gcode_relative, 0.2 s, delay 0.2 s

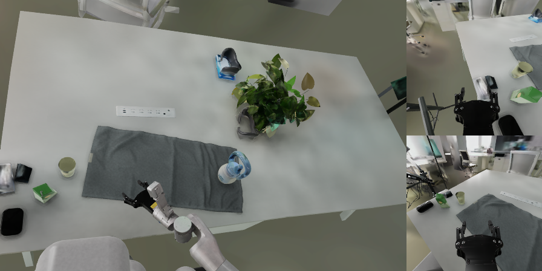R 357 -167 149, 74 54 -41, 59 -81 0, 69. L 462 324 120, 77 -24 -60, -28 -96 2, 70. Camera 15 14 1236, 43 -39 -82, -19 -92 34

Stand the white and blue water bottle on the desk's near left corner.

T1 G91 G1 X-0.6 Y-56.3 Z10.1 A-0.1 B-0.2 C-1.7 S69.9
